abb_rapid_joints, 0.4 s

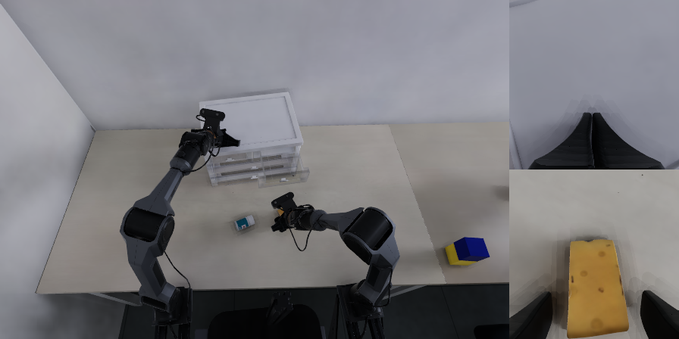R joints 36 106 -43 -48 16 62, 277 -97 16, 38 8 -92, 42 -90 10, 65. L joints -21 106 -90 -1 33 2, 498 132 244, 67 -23 -70, -32 -95 0, 0. Camera -113 30 1018, 52 -1 -85, -2 -100 -1
T_ROB_R: MoveAbsJ [36.3,105.8,-42.8,-48.1,15.5,62.2], vmax, fine, tool0;
T_ROB_R: g_MoveTo 65.1;
T_ROB_L: MoveAbsJ [-21.3,106.4,-90.1,-1.4,33.4,2.1], vmax, fine, tool0;
T_ROB_L: g_MoveTo 0.0;

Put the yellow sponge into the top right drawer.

T_ROB_R: MoveAbsJ [36.4,105.8,-43.6,-49.1,15.6,63.4], vmax, fine, tool0;
T_ROB_R: g_MoveTo 66.5;
T_ROB_L: MoveAbsJ [-21.5,107.0,-90.4,-0.5,34.7,1.5], vmax, fine, tool0;
